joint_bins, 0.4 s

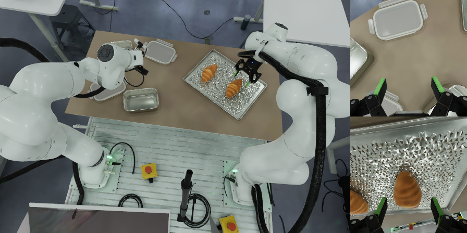R joints -8 14 10 -118 14 114 38, 504 -340 58, -28 25 -93, -68 -74 1, 83. L joints -21 -16 0 -156 -1 170 14, 476 226 131, 47 -19 -86, -52 -85 -10, 83. Camera -178 -18 1060, 39 2 -92, 11 -99 2

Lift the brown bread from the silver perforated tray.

130 131 128 121 130 139 127 255 128 128 128 128 128 128 128 255
